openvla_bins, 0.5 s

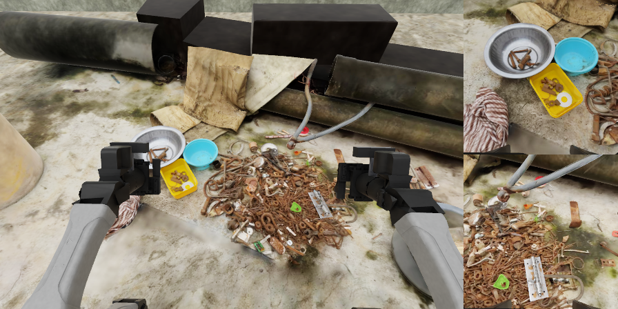R 355 108 713, 2 -13 99, 100 1 -2, 74. L -263 95 728, 0 -13 99, 100 2 0, 73. Camera 848, -1 -64 -76

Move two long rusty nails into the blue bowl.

128 128 128 128 128 128 255 155 135 151 112 150 170 200
